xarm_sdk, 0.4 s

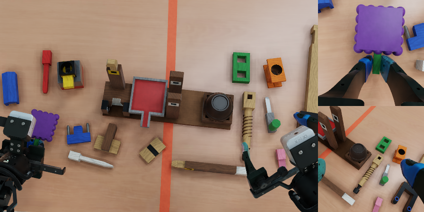R 219 -178 194, 79 40 -47, 50 -86 11, 92. L 220 253 35, 57 -10 -82, -19 -98 0, 9. Camera 44 4 914, 29 1 -96, 3 -100 0
right.set_servo_cartesian([219.0, -178.0, 193.6, 167.1, -61.4, 41.6])
right.set_gripper_position(850)
left.set_servo_cartesian([220.2, 253.4, 35.2, -179.7, -35.1, -10.9])
left.set_gripper_position(78)

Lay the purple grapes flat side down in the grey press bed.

left.set_servo_cartesian([214.7, 228.1, 40.0, -182.4, -40.5, -19.8])
left.set_gripper_position(0)
